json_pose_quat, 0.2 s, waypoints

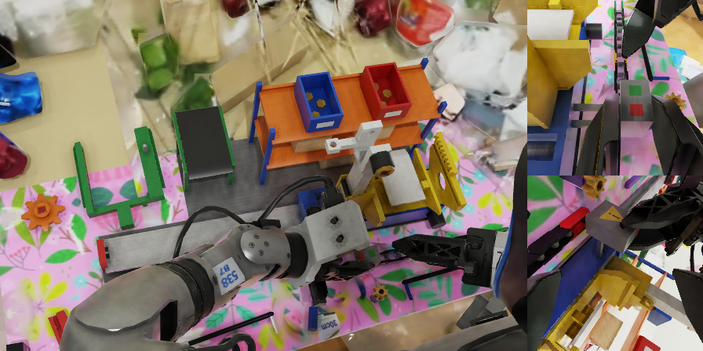R 183 -98 69, 50 75 -44, -9 55 83, 80. L 192 -48 52, -8 -88 -47, -100 8 2, 19. Camera 20 194 715, 40 -21 -89, -28 -95 10
{"right": {"position": [0.183, -0.098, 0.069], "rotation": [0.249, 0.087, 0.843, 0.468], "gripper": 0.080}, "left": {"position": [0.192, -0.048, 0.052], "rotation": [0.384, 0.585, -0.625, 0.345], "gripper": 0.019}}

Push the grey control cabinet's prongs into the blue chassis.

{"right": {"position": [0.183, -0.098, 0.070], "rotation": [0.249, 0.087, 0.843, 0.469], "gripper": 0.081}, "left": {"position": [0.202, -0.048, 0.051], "rotation": [0.377, 0.590, -0.623, 0.349], "gripper": 0.008}}
